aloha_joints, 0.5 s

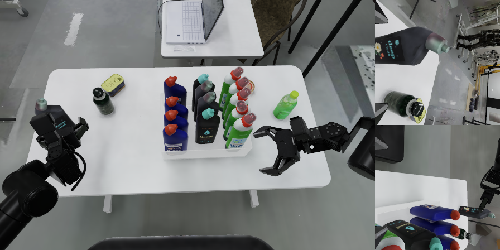R joints 74 -116 -29 -94 -60 -29 45, 388 -225 214, 0 84 -55, 100 1 1, 104. L joints 1 51 -22 -113 68 11 59, 510 377 180, 81 38 -45, 42 -91 0, 106. Camera 146 -7 851, 47 -3 -88, -2 -100 2
[0.011, 0.895, -0.377, -1.964, 1.187, 0.200, 1.035, 0.99, 1.290, -2.017, -0.502, -1.635, -1.047, -0.504, 0.788, 0.97]

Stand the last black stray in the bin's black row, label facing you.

[0.024, 0.911, -0.353, -1.926, 1.186, 0.172, 1.010, 0.99, 1.290, -2.017, -0.502, -1.635, -1.047, -0.504, 0.788, 0.97]
